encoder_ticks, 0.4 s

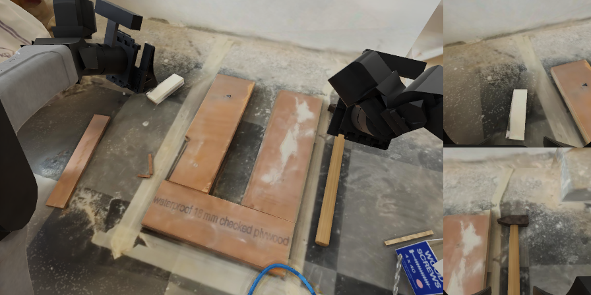R joints 41 126 107 -45 37 53, 427 -111 93, 66 -23 -72, -35 -94 -2, 55. L joints 1 130 107 -18 27 23, 588 330 98, 67 -45 -59, -57 -82 -1, 64. Camera 71 154 585, 55 -1 -83, -1 -100 0
2516,3484,3266,1533,2469,2653,55,2056,3530,3264,1842,2360,2311,64

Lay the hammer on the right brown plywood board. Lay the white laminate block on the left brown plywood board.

2521,3511,3266,1526,2476,2660,55,2061,3557,3271,1836,2370,2312,64
